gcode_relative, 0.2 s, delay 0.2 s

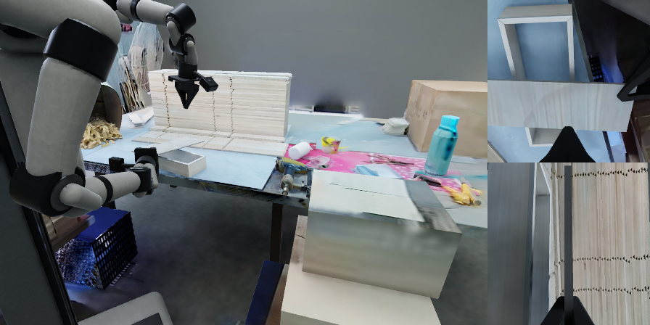R 228 208 91, 36 93 -5, 7 3 100, 4. L 349 145 261, -8 16 -98, -91 -41 1, 0. Camera 31 -720 440, 49 78 -39, 85 -53 0

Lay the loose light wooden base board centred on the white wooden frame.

T1 G91 G1 X0.2 Y-0.2 Z0.4 A0.0 B0.0 C0.0 S0.0
